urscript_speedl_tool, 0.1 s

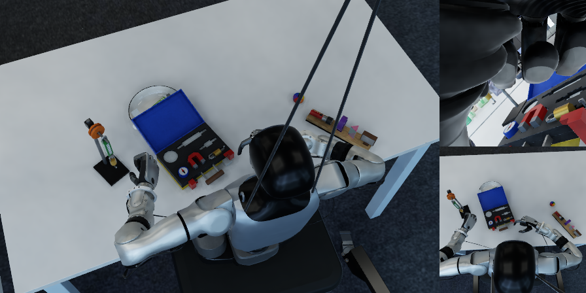R 79 1187 663, -61 27 -74, -78 -35 52, 42, tips -38 68 132, -37 123 131, -32 75 77, -47 78 73, -57 80 60. L -228 1188 633, -60 67 45, 53 -9 84, 31, tips 13 75 132, 11 119 131, 14 82 77, 29 84 75, 42 84 66. Camera 1305, 0 86 51, 100 0 0

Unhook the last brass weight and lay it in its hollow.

speedl(in_tool([0.000, 0.000, 0.000, 0.00, 0.00, 0.00]), a=5) # right
rq_move(118) # right
set_thumb([0.000, 0.000, 0.000]) # right
set_index([0.000, 0.000, 0.000]) # right
set_middle([0.000, 0.000, 0.000]) # right
set_ring([0.000, 0.000, 0.000]) # right
set_little([0.000, 0.000, 0.000]) # right
speedl(in_tool([0.027, -0.056, 0.049, -0.10, 0.32, 0.30]), a=5) # left
rq_move(149) # left
set_thumb([0.000, 0.000, 0.000]) # left
set_index([0.000, 0.000, 0.000]) # left
set_middle([0.000, 0.000, 0.000]) # left
set_ring([0.000, 0.000, 0.000]) # left
set_little([0.000, 0.000, 0.000]) # left
